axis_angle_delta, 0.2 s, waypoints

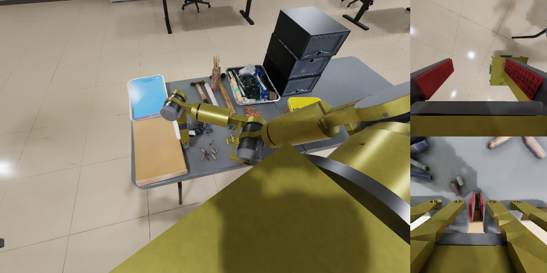R 524 -250 18, 1 0 -100, -93 37 0, 8. L 411 438 252, -1 0 -100, 0 -100 0, 83. Base. Head -35 54. Camera 51 -38 824, 47 -34 -81, -58 -81 0

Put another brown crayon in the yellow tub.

right position: 0.0 0.3 0.0; rotation: 0.15 0.84 -0.52 0.3; gripper: 0.0
left position: 0.0 0.0 0.0; rotation: -0.93 0.01 -0.36 0.2
base: 0.0 0.0 0.0
head: 0.2 -0.1
